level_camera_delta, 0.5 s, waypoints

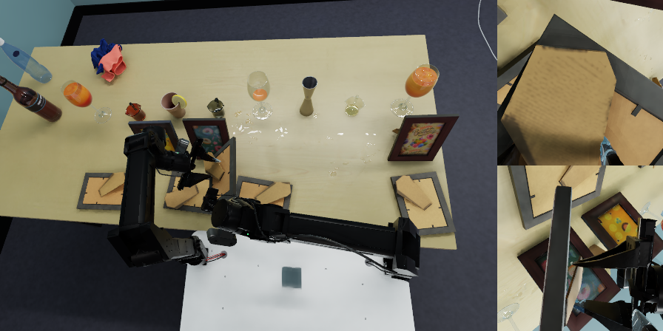R -170 745 178, -54 66 52, -73 -67 10, 86. L -217 787 277, 68 73 7, 49 -52 70, 52. Camera 943, -12 93 33, 99 13 0

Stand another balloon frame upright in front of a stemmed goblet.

R498501501500500500501 L500500500500500500459
